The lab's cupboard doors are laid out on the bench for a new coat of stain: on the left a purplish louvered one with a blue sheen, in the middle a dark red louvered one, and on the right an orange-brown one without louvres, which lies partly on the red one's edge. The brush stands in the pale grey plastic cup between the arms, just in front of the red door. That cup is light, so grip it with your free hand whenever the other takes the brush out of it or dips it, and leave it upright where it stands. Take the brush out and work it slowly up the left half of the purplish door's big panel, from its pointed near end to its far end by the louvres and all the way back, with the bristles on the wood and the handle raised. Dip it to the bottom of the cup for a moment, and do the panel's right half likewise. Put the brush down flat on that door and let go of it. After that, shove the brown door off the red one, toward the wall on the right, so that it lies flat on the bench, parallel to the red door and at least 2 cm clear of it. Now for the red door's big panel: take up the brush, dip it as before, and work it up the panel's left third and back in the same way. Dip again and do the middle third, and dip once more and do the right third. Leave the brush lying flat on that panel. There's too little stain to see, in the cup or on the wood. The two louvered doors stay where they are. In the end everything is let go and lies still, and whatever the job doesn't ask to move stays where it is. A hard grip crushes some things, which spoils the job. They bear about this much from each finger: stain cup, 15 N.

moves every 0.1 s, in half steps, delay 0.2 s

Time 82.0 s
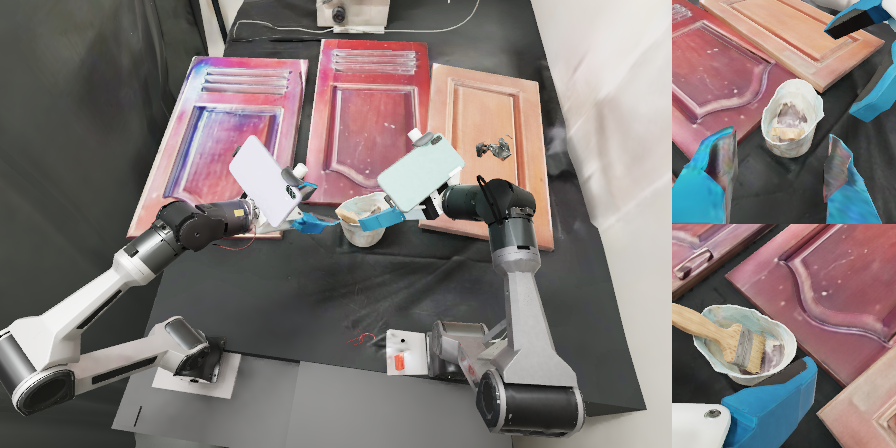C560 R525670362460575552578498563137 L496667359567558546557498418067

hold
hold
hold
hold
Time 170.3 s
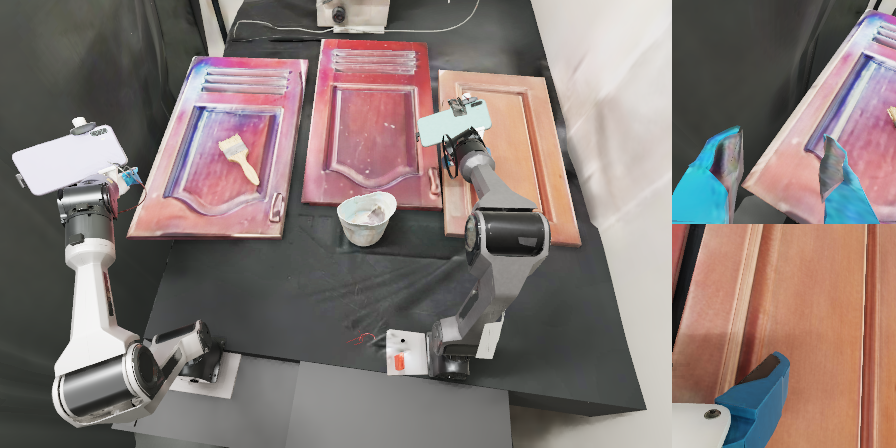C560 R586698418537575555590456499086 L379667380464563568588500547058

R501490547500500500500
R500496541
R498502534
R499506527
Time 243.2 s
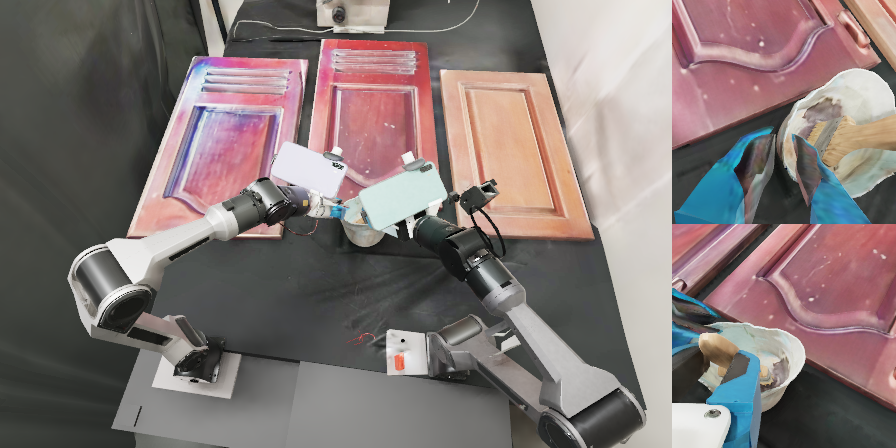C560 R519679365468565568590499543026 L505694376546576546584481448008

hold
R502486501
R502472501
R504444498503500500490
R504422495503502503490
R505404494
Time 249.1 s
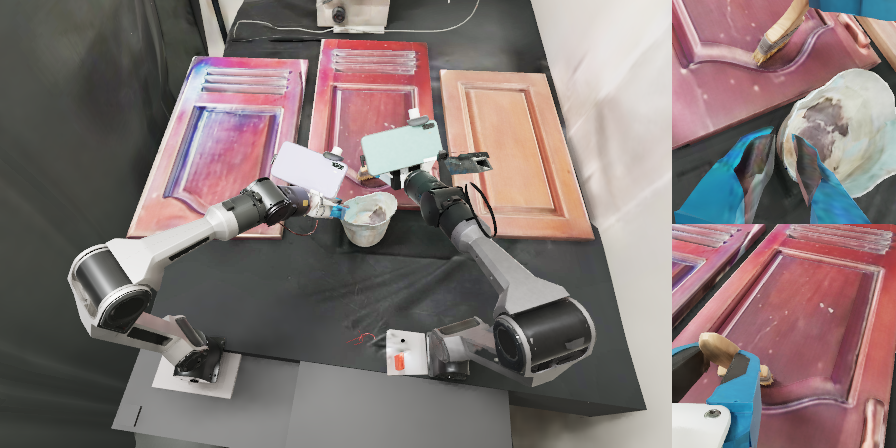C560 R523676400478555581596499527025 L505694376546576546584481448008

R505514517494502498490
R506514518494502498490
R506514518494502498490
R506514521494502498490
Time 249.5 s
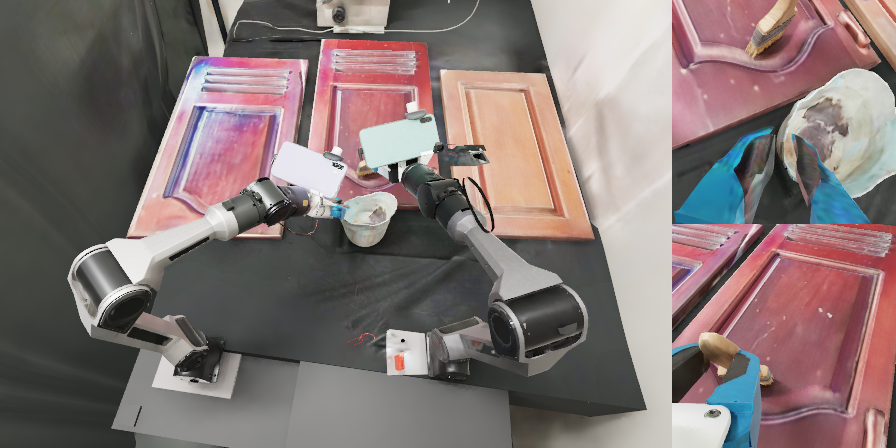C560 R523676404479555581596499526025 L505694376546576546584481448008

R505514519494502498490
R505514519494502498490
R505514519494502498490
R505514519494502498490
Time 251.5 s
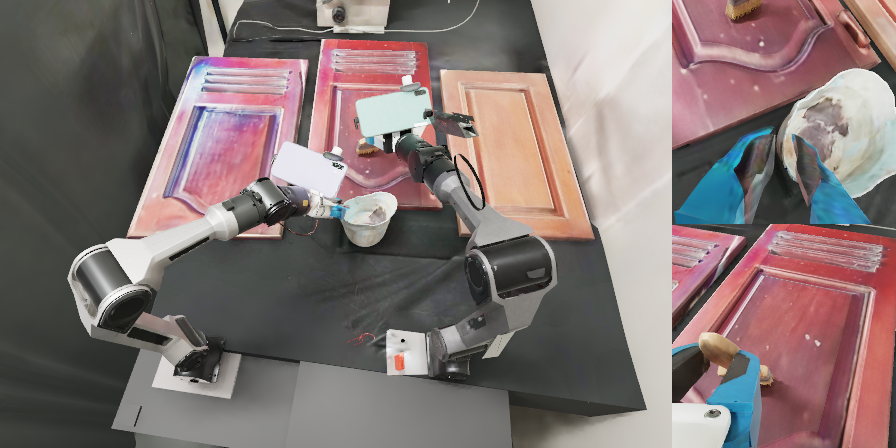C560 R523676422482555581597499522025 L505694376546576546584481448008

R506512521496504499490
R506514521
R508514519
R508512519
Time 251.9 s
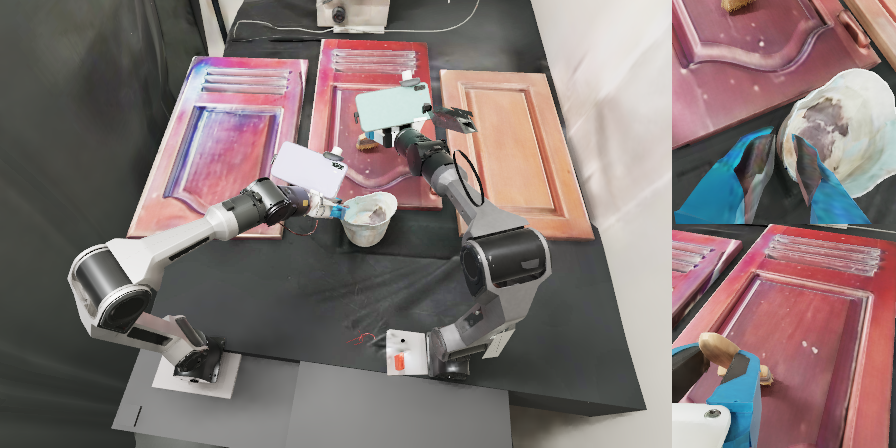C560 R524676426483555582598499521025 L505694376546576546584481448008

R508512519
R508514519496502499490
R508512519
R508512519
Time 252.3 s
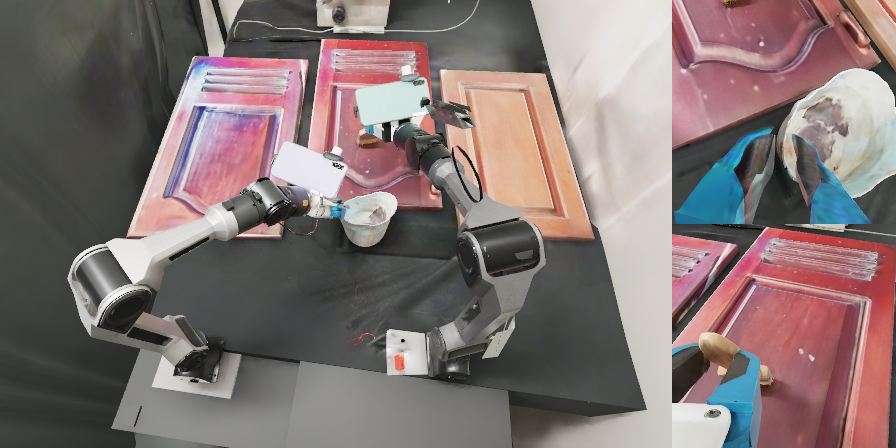C560 R524676430483554582598499521025 L505694376546576546584481448008

R509512520496502499490
R508514519
R508514519496502499490
R508512519
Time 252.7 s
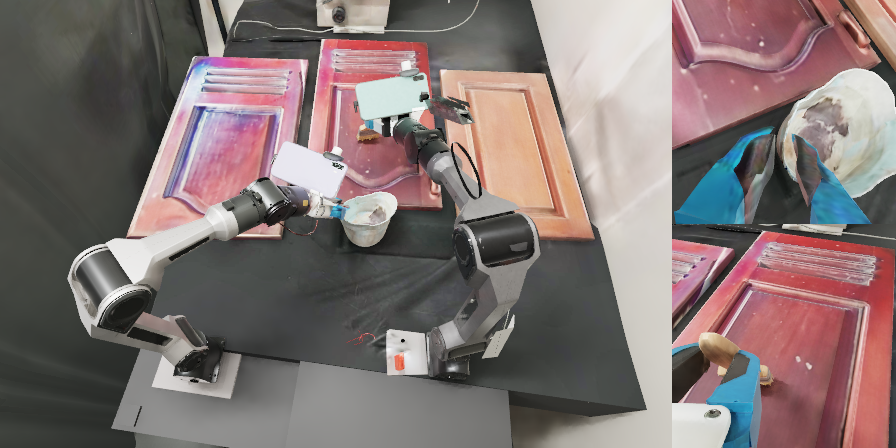C560 R524676434484554583598499520025 L505694376546576546584481448008

R508512519496502499490
R509512518
R509512518497502500490
R508512519
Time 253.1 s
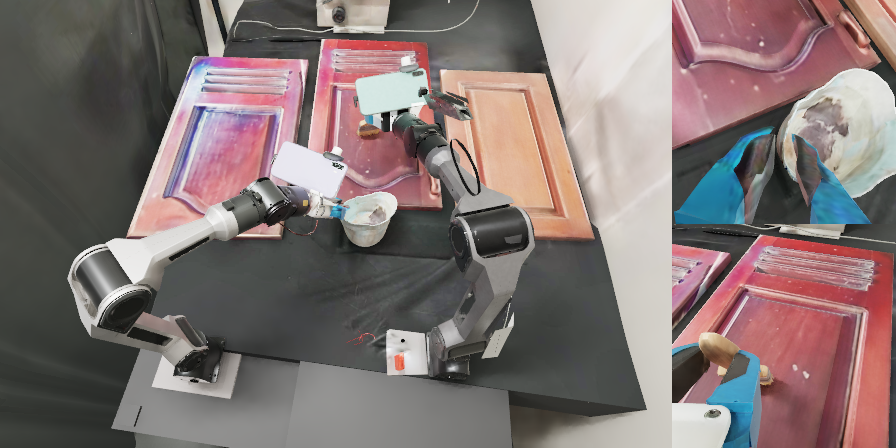C560 R524676438484553583598499519025 L505694376546576546584481448008

R508512519498502499490
R508512522
R508512522
R508512522497504500490
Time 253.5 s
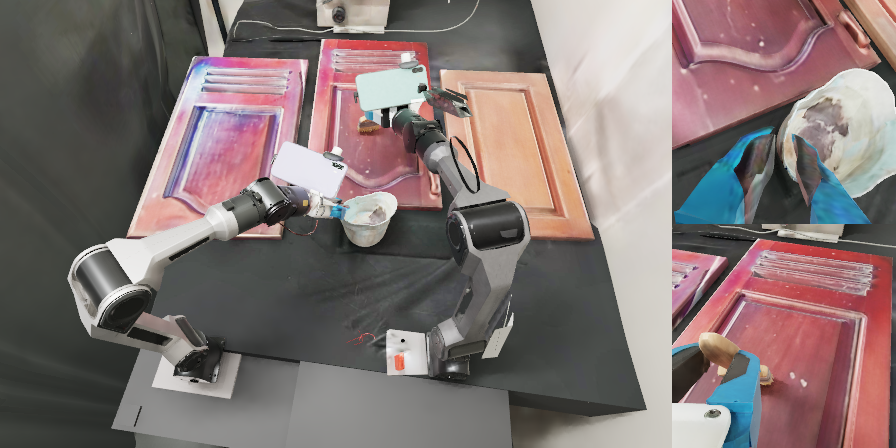C560 R524677441484553584598499519025 L505694376546576546584481448008

R509512518
R509512518
R509512520
R509512520497502497490
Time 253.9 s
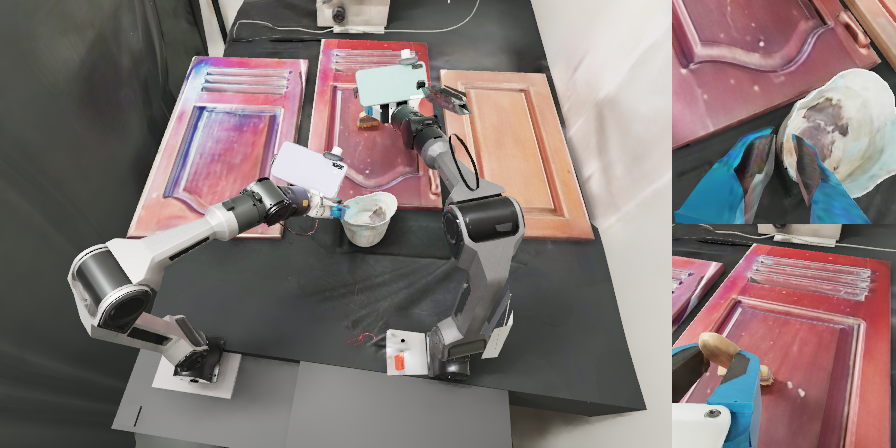C560 R525677445485552584598499518025 L505694376546576546584481448008

R509512520
R509512520498502499490
R509512520
R510512516
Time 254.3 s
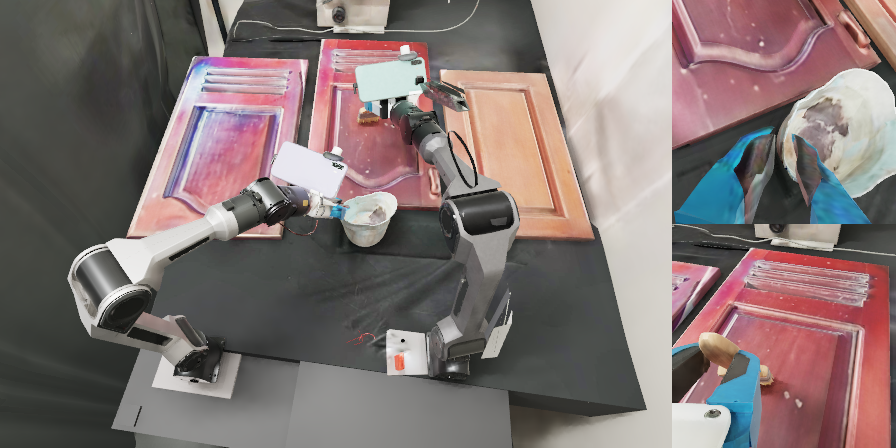C560 R525677449486551585599499517025 L505694376546576546584481448008

R511512519
R511512519498502499490
R509512520
R509512520
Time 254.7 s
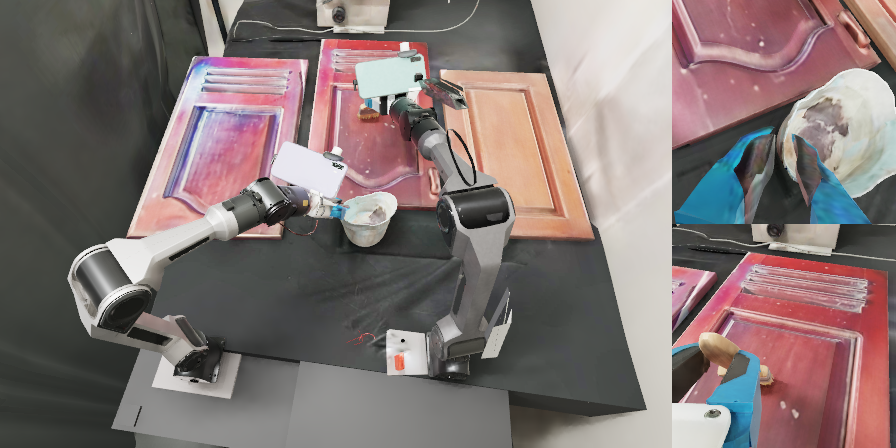C560 R525677453486550586599499517025 L505694376546576546584481448008

R509510520497502500490
R509510520498502499490
R509512515
R509510518
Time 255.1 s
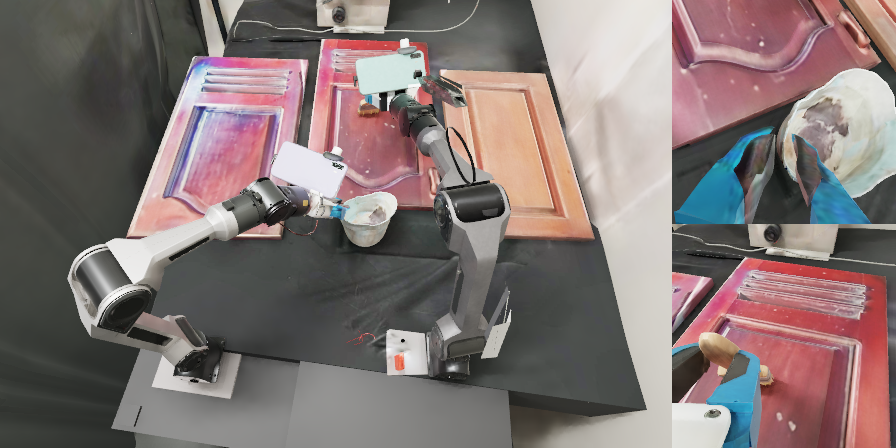C560 R525677457486549586599499516025 L505694376546576546584481448008

R511510519498502499490
R509510520
R509510520498502499490
R511510522498502499490
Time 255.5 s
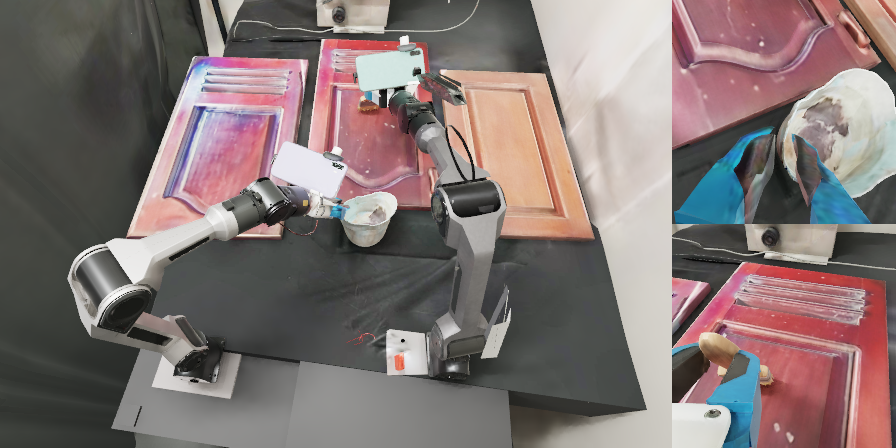C560 R525677460487548587599499516025 L505694376546576546584481448008

R511510522498502499490
R510510516
R510510516498502499490
R512510517
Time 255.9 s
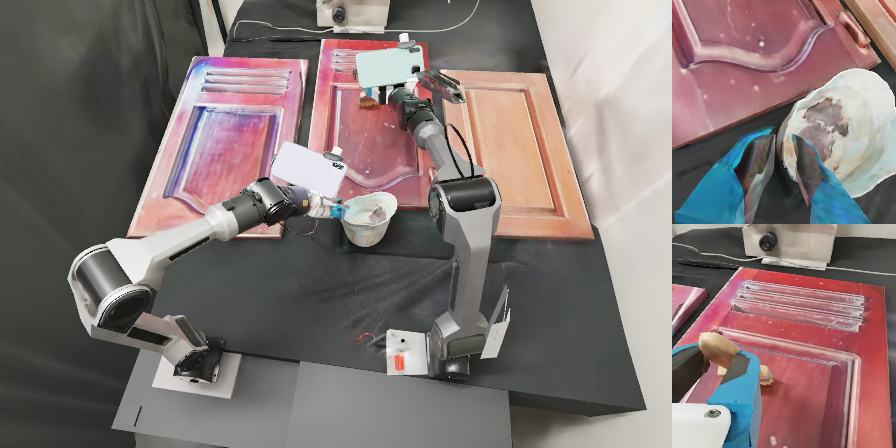C560 R526677464487546588599499515025 L505694376546576546584481448008

R512510520498502499490
R511510522498502499490
R511510522500502500490
R511510522
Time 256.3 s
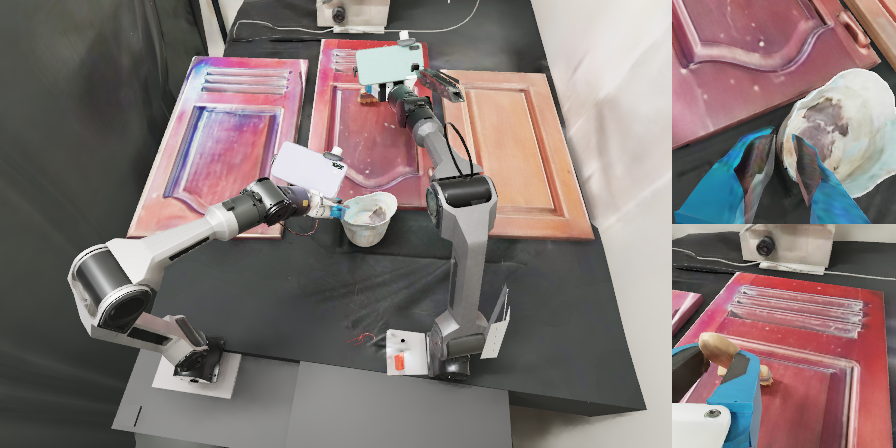C560 R526678468487545589599499515025 L505694376546576546584481448008

R511510514
R510510516498502499490
R509508518
R509508520500502500490
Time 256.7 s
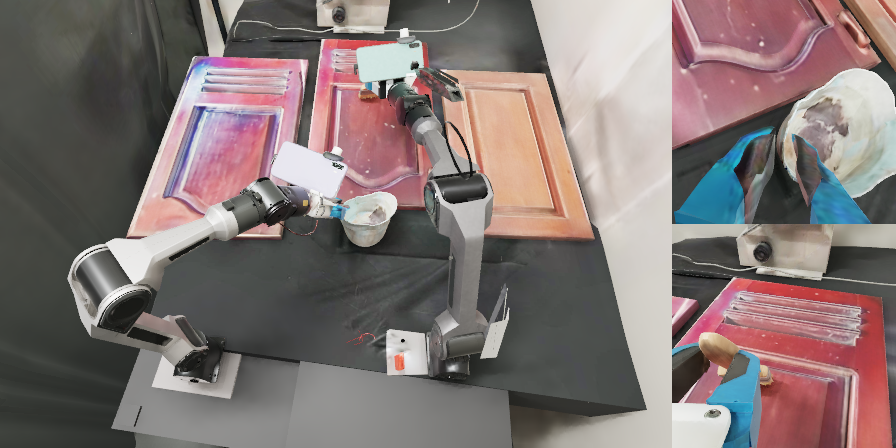C560 R526678472488543589599499514025 L505694376546576546584481448008

R509508520
R512508520500502500490
R512508523
R511508514
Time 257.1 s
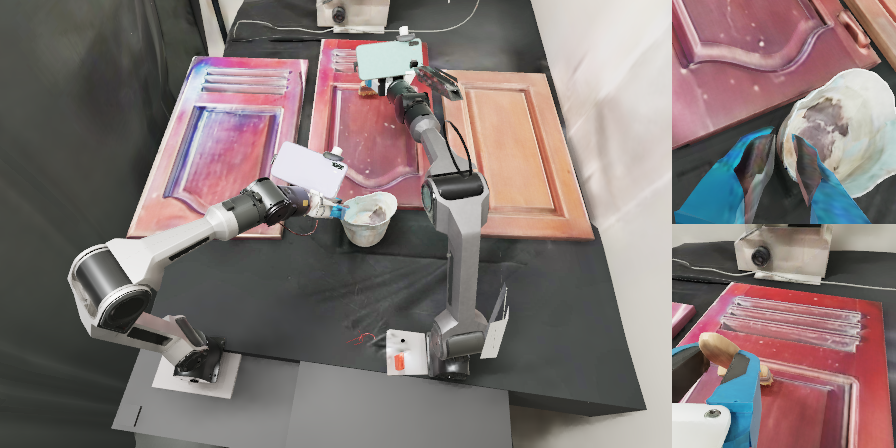C560 R527678476488542590599499514025 L505694376546576546584481448008

R511508514500502500490
R510508516
R509508520501502498490
R510508523
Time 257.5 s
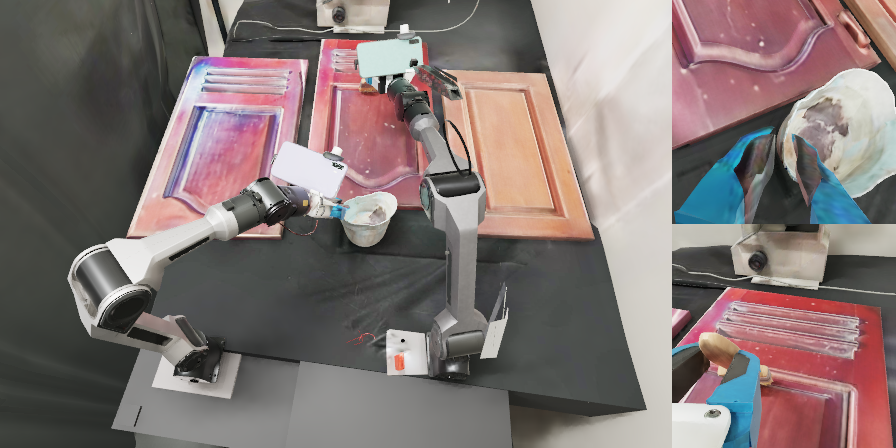C560 R527678478488540591599499513025 L505694376546576546584481448008

R511508522500502500490
R511508522502502501490
R513508506498502499490
R516506490
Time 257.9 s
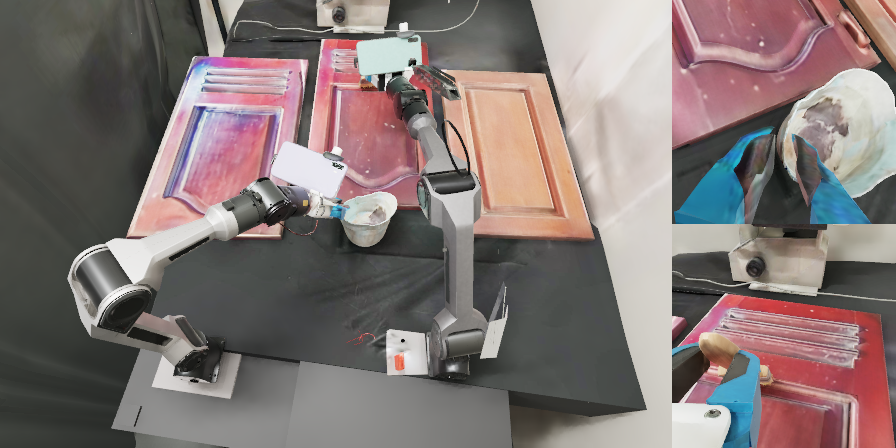C560 R527678482489538592599499513025 L505694376546576546584481448008

R518508481493502499490
R520508475491502498490
R520508472491502498490
R520508469488502498490
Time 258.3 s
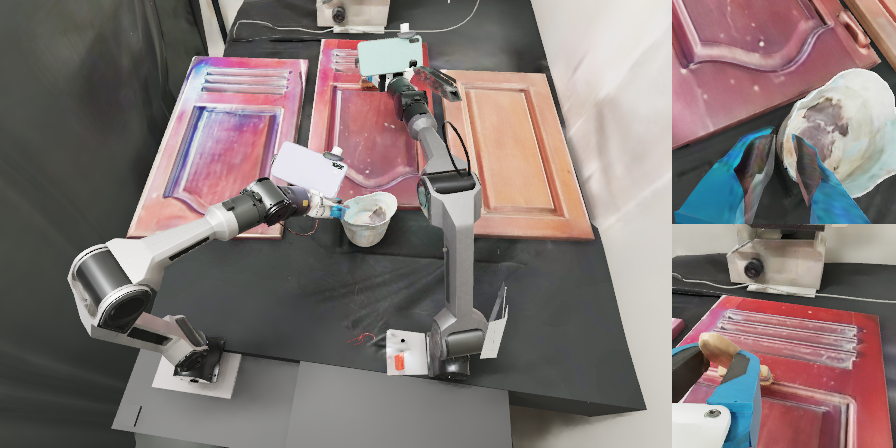C560 R528678481489538592599499512025 L505694376546576546584481448008

R517508475491502498490
R513510474491502498490
R510510472491502498490
R508510468490500500490
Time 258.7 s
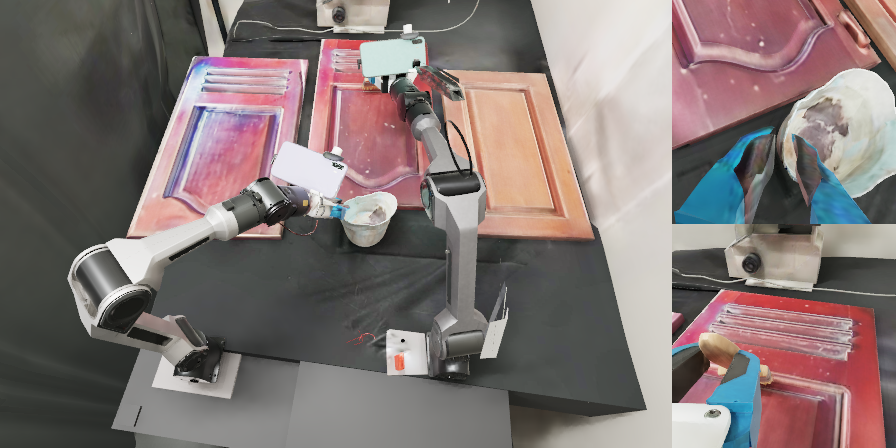C560 R529678478490540591599499512025 L505694376546576546584481448008

R505510468491500498490
R504510467490500497490
R502510466490500500490
R501510470491500498490
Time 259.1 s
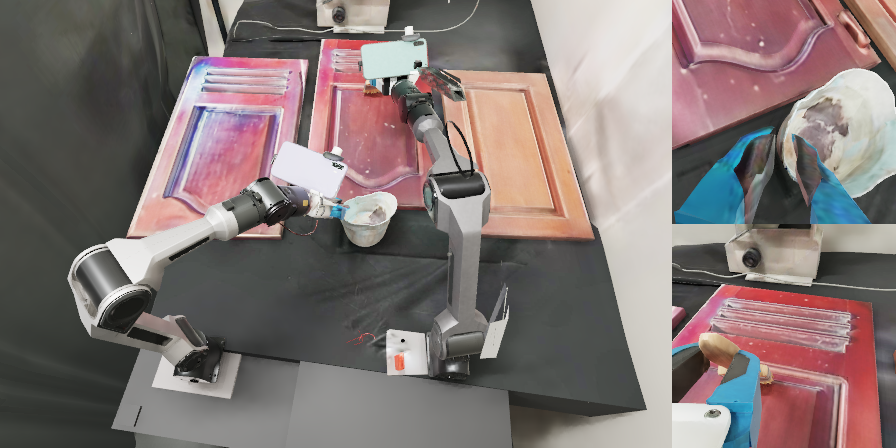C560 R530678474490542590599499512025 L505694376546576546584481448008

R500510469491498498490
R500510469490498500490
R499510466491498498490
R498512465490498500490
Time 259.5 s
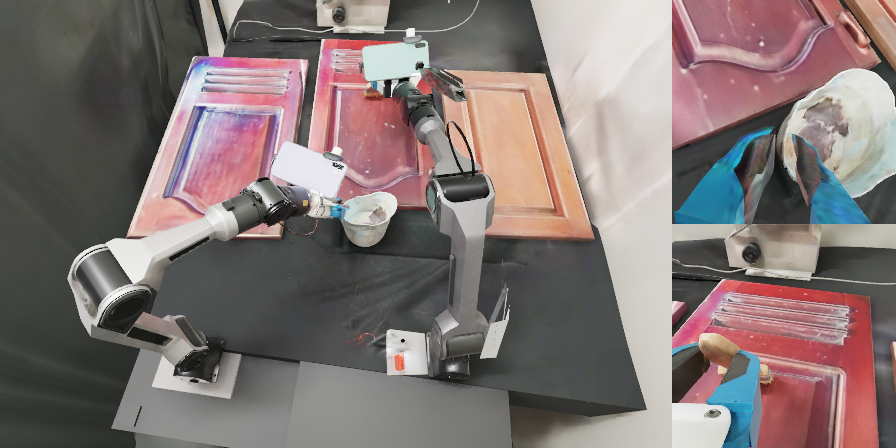C560 R530678471490544589599499512025 L505694376546576546584481448008

R496512463490500500490
R498512465491500498490
R498512468491500498490
R498510468491498498490
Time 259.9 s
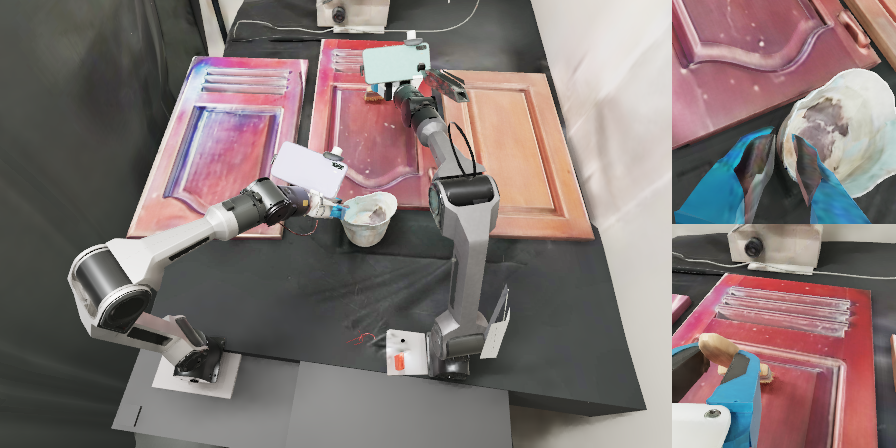C560 R531678467490545589599499512025 L505694376546576546584481448008

R496512466491498498490
R496512463491498498490
R496512463491498498490
R495512465491498498490
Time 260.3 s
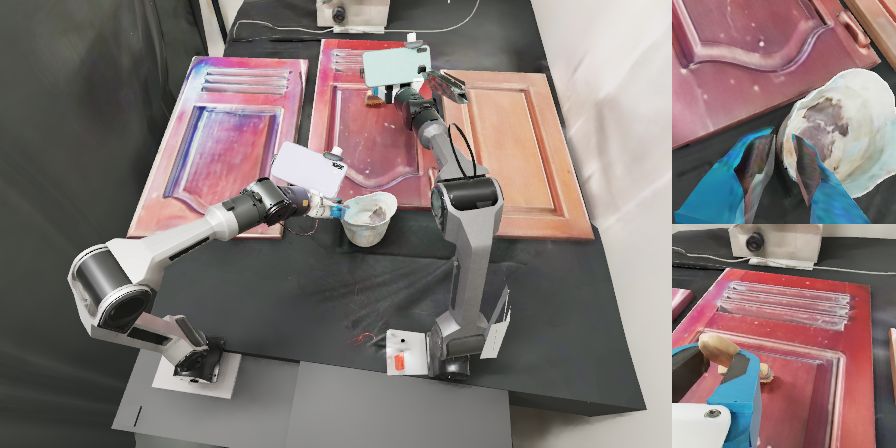C560 R531678463490547588599498512025 L505694376546576546584481448008

R495512465491498498490
R494512467490498500490
R495512465491498498490
R495512465491498498490
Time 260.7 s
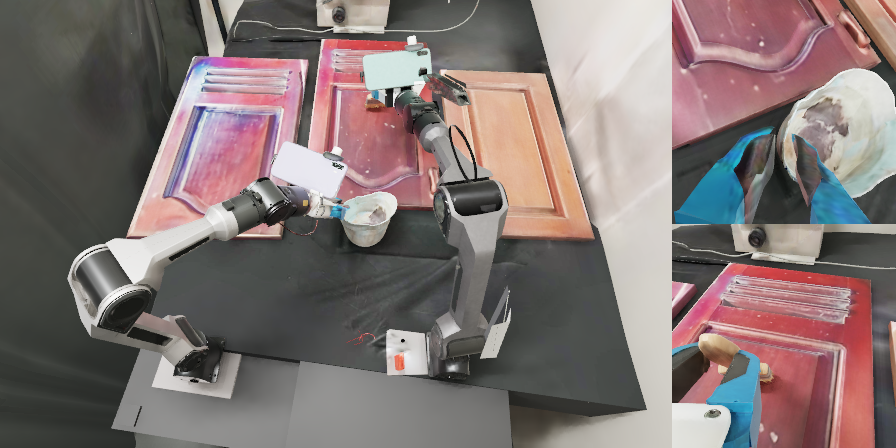C560 R530678460489548587599498513025 L505694376546576546584481448008

R495512462490498500490
R495512462490498500490
R495512462491498498490
R495512462491498498490
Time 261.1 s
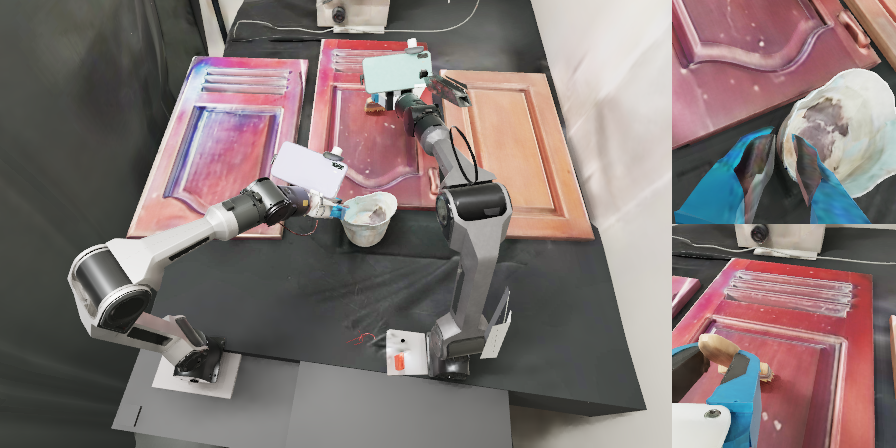C560 R530677456489549586599499513025 L505694376546576546584481448008

R495512465491498498490
R495512465491498498490
R496512463491498498490
R496514461491498498490
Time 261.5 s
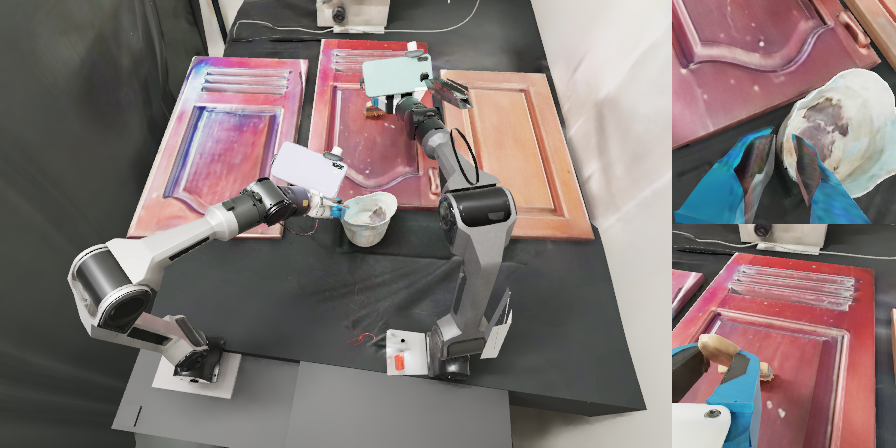C560 R530677453489550586599499514025 L505694376546576546584481448008

R496514461491498498490
R497514462491498498490
R496514463491498498490
R496514463491498498490
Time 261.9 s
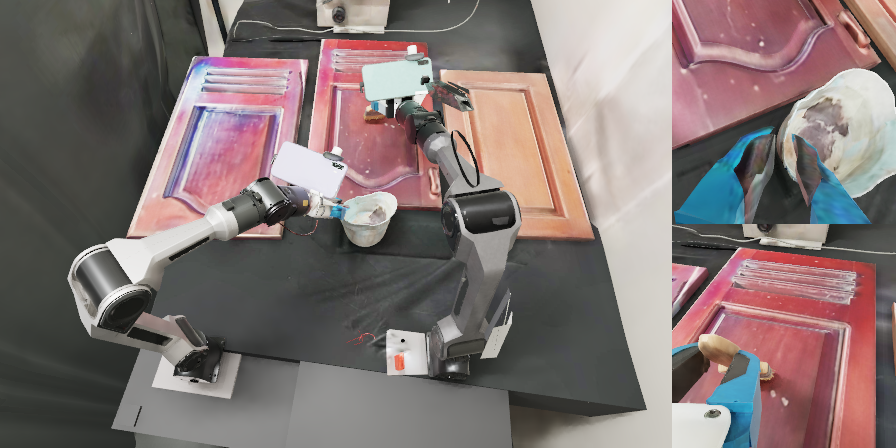C560 R529677448488552585599499515025 L505694376546576546584481448008

R495514462491498498490
R496514461491498498490
R496514461491498498490
R497514462491498498490
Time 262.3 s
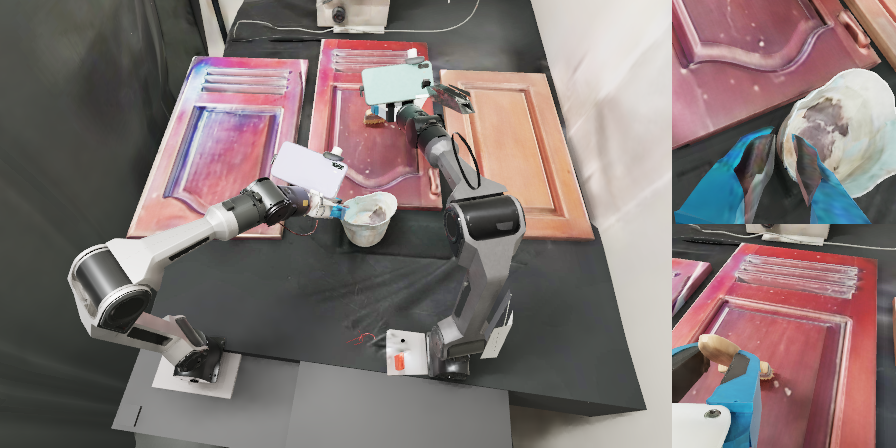C560 R529677445488552584599499515025 L505694376546576546584481448008

R497514462491498498490
R497514462491498498490
R497514462491498498490
R497514462491498498490
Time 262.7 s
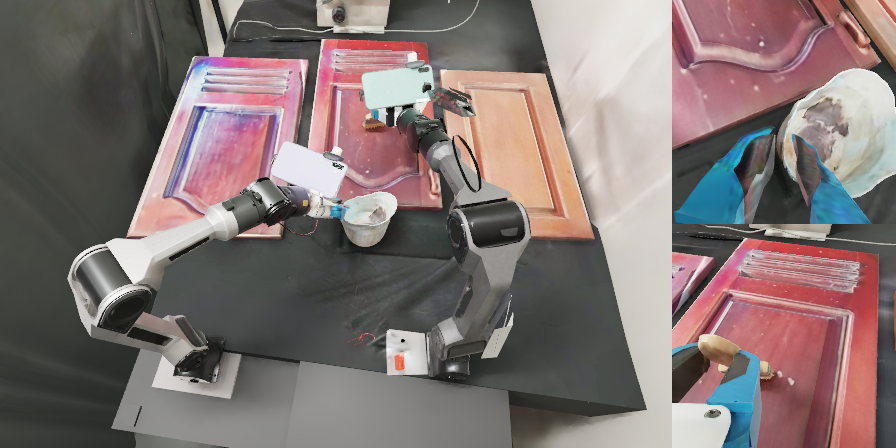C560 R529677441487553584599499516025 L505694376546576546584481448008

R496514461491498498490
R496514461491498498490
R497516459493498499490
R499514460493498499490
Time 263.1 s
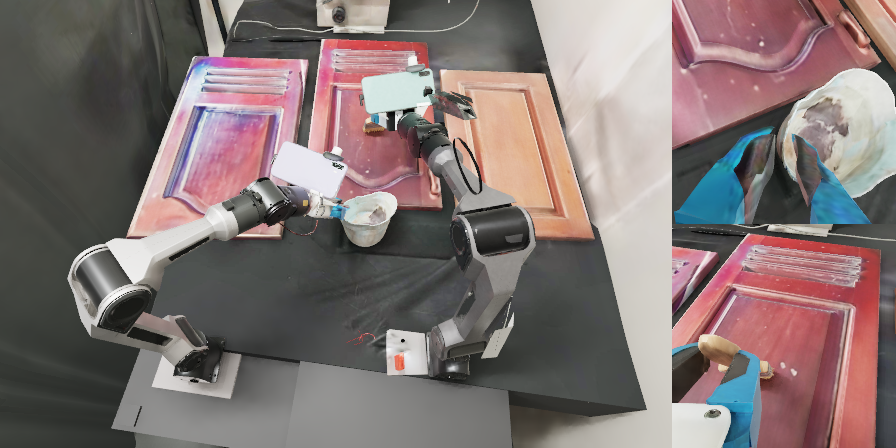C560 R528677437487554583599499516025 L505694376546576546584481448008

R499516460491498498490
R497514462491498498490
R497514469493498499490
R497514469493498499490
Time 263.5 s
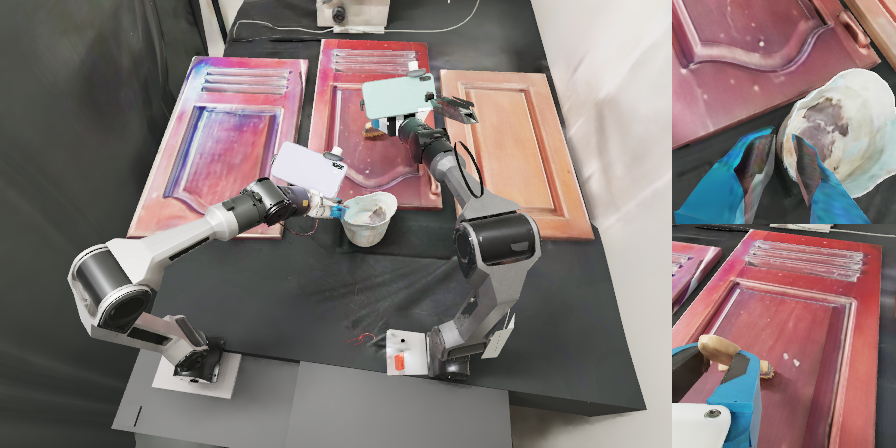C560 R528677433486555583599499517025 L505694376546576546584481448008

R496514466493498497490
R497516462491498498490
R496516461493498499490
R499516460493498499490
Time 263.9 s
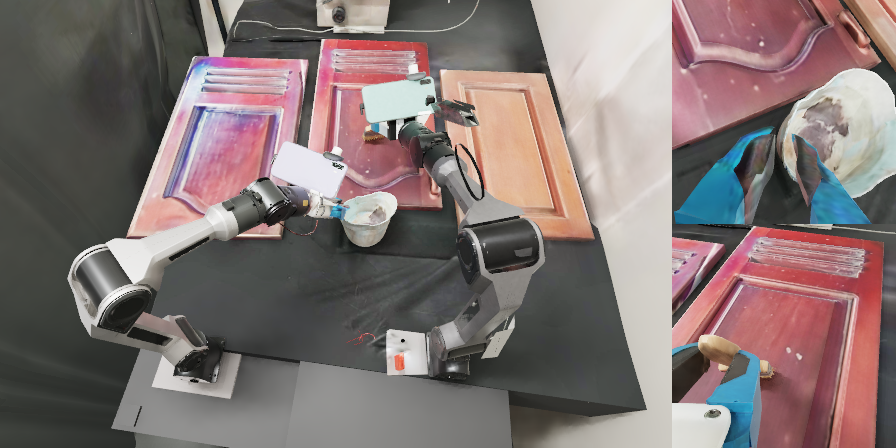C560 R528677430486555582598499518025 L505694376546576546584481448008

R499516460493498499490
R497516462491498498490
R497516469493498497490
R498514468494498498490
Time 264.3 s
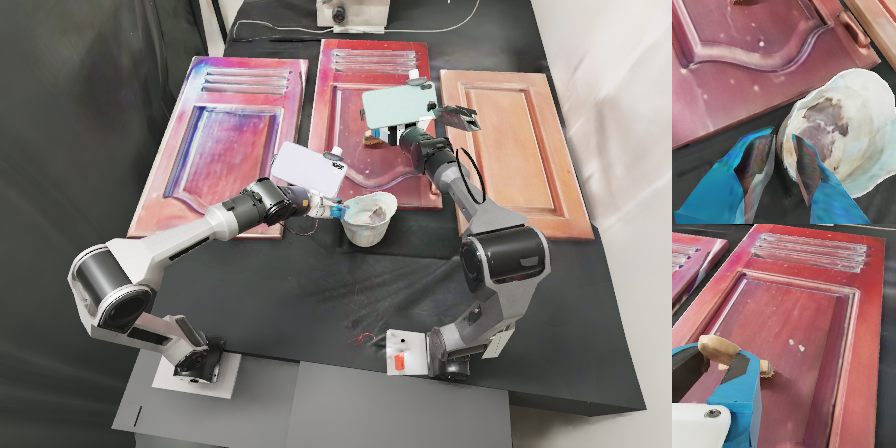C560 R528677426486555582598499518025 L505694376546576546584481448008

R498516465493498499490
R500516462493498499490
R497516462494496498490
R497516462493496497490
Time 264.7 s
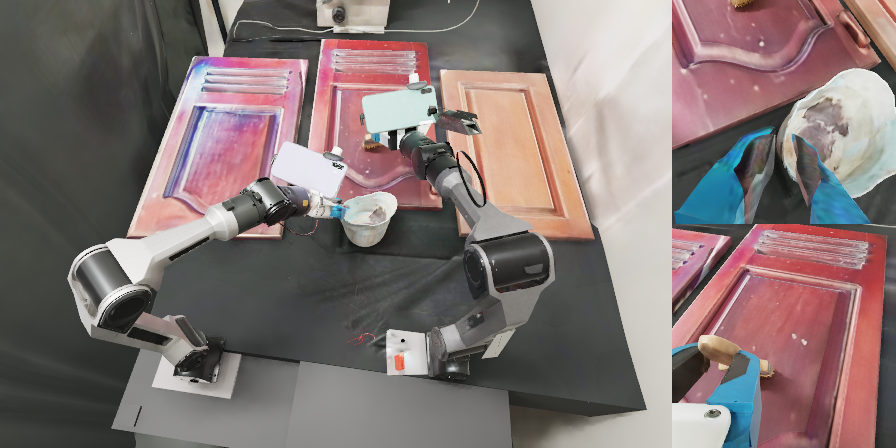C560 R528677423485556582598499519025 L505694376546576546584481448008

R497516462491498498490
R497516462493498499490
R498516465493498499490
R498516465494498498490
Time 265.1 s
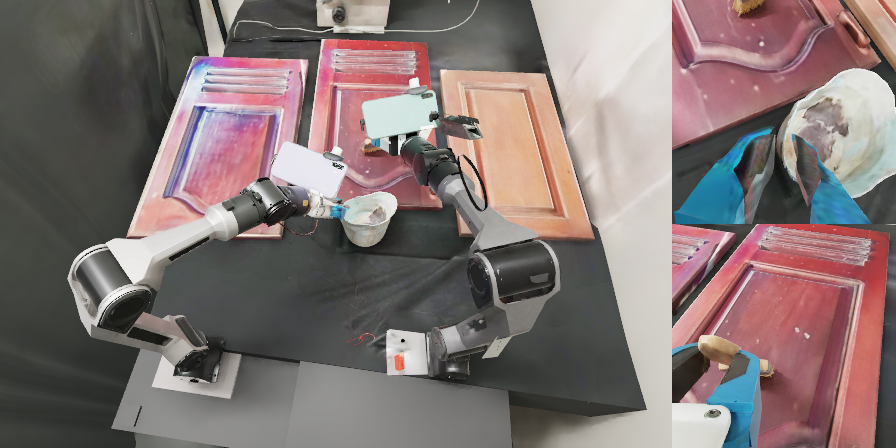C560 R527677419484556581598499520025 L505694376546576546584481448008

R498516465494498498490
R499516463493498499490
R500516462494498498490
R500518462493496497490
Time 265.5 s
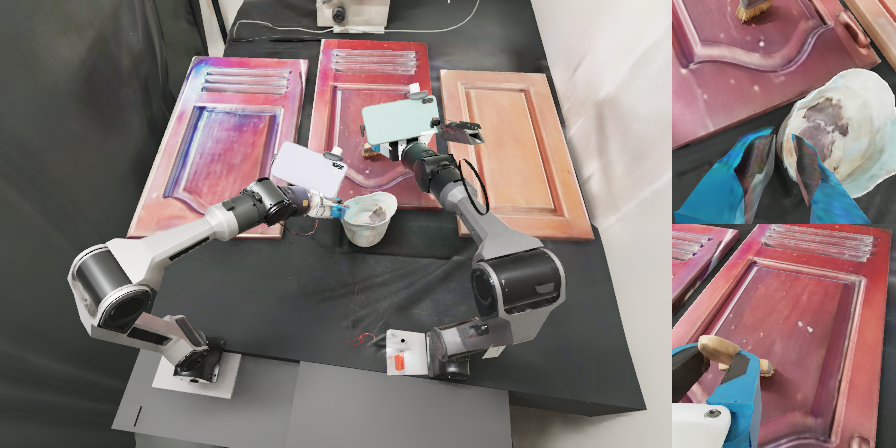C560 R527677415484556581598499520025 L505694376546576546584481448008

R499518460493496497490
R500518462493496497490
R499518463493498499490
R499518463493498499490
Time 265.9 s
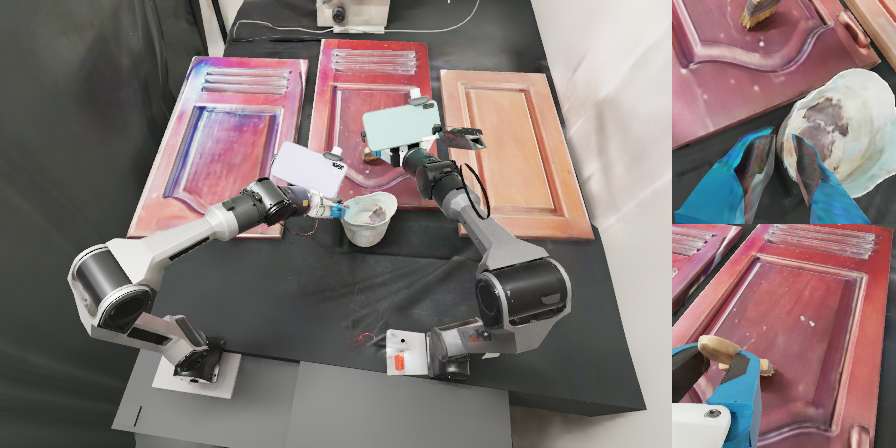C560 R527677412483556581598498522025 L505694376546576546584481448008

R497518462493498499490
R499518460493498499490
R499518460493496499490
R499518460493498499490
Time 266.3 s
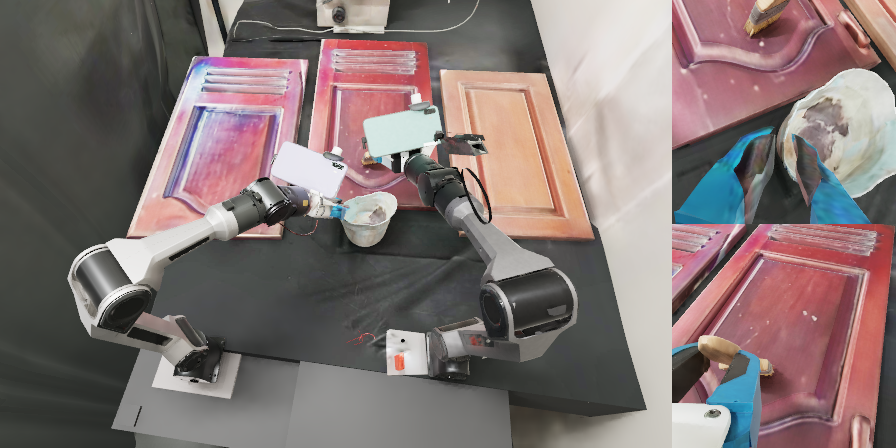C560 R527677408482556581597498522025 L505694376546576546584481448008

R499518460494496498490
R499518460493498499490
R500518462493498497490
R499520463494498498490
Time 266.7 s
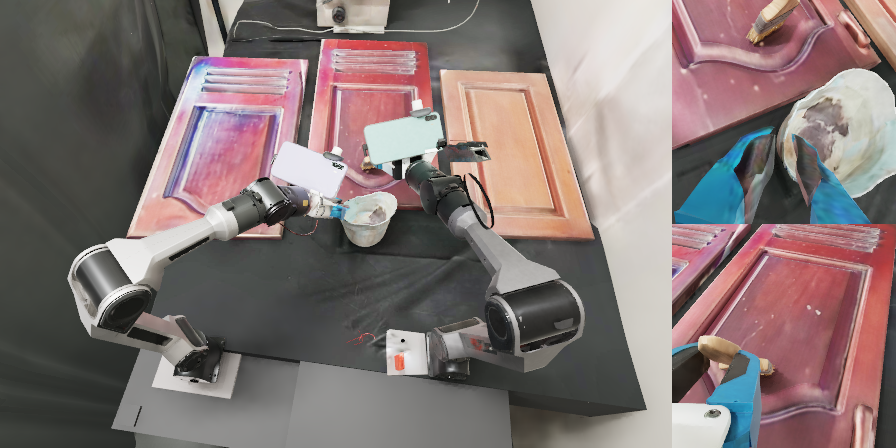C560 R527677403481556581597499523025 L505694376546576546584481448008

R500520462494498498490
R501520460494496498490
R503520461494496498490
R500520462494496498490
